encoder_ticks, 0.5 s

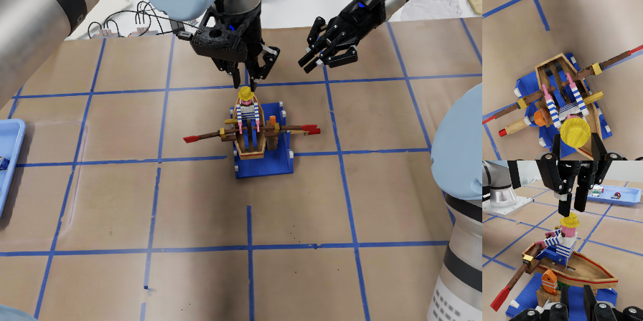R joints 82 -40 46 -46 -44 -149, 676 -145 209, -43 78 -45, 88 48 -1, 19. L joints -110 -123 -61 -91 86 -178, 606 -8 239, -11 -4 -99, 37 93 -8, 33. Camera 226 -16 698, 41 4 -91, -2 -100 -5
2980,1588,2575,1522,1544,354,19,795,650,1358,1010,3024,25,33

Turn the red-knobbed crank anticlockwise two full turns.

2886,1343,3152,867,1494,681,32,715,737,1212,1187,3143,403,28
